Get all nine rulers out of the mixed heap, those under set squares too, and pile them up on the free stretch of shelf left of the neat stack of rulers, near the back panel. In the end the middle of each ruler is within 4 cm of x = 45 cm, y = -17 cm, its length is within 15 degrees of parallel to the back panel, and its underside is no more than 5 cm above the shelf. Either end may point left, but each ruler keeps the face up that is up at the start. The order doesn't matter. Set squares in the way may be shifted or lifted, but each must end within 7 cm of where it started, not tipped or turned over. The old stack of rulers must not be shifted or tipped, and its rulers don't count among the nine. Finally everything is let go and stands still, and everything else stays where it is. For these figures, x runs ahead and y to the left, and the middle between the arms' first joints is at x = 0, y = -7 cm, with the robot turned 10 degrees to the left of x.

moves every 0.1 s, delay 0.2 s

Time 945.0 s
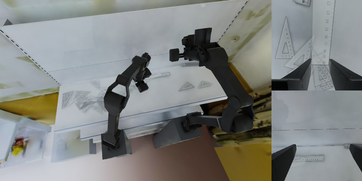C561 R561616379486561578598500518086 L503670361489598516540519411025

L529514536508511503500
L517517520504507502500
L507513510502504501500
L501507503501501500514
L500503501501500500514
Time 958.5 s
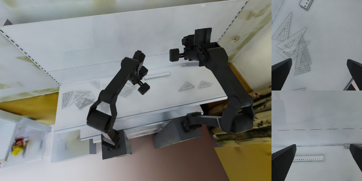C561 R561616379486561578598500518086 L501652345510597521567509427085

hold
hold
hold
hold
hold
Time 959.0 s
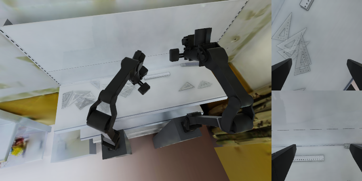C561 R561616379486561578598500518086 L501652345510597521568509427085

hold
hold
hold
hold
hold
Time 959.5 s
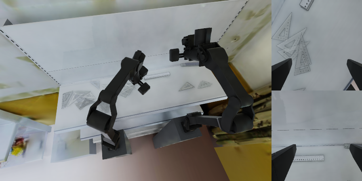C561 R561616379486561578598500518086 L501651345510597521568509427085

hold
hold
hold
hold
hold
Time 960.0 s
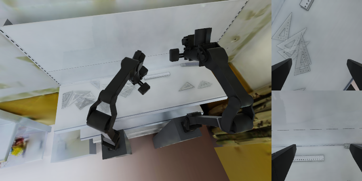C561 R561616379486561578598500518086 L501651345510597521568509427085

done
